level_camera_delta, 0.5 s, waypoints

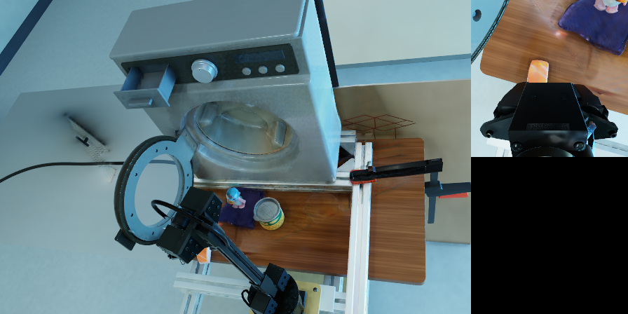R -383 858 409, -2 94 34, 100 0 5, 49. Camera 919, -27 76 59, 94 33 0

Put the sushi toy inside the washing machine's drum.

R495506492502504500501
